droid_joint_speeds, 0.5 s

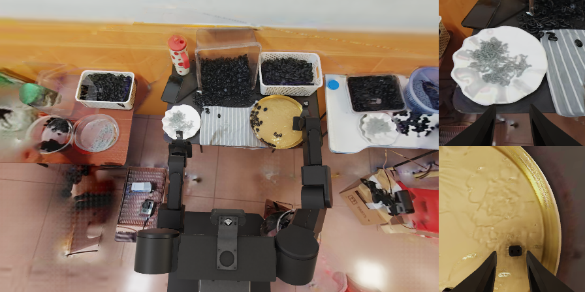R joints -40 28 18 -61 -32 -1 73, 589 -363 31, 40 0 -92, 0 -100 0, 34. L joints 7 -2 -2 108 2 2 -62, 466 196 67, 80 -1 -60, -2 -100 0, 37. Camera 50 34 1208, 33 -1 -95, 3 -100 2

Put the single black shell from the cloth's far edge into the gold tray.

[0.32, 0.24, -0.03, -0.73, -0.16, -0.31, 0.27, 0.65, 0.75, 0.22, -0.26, -0.80, -0.15, 0.20, -0.64, 0.68]
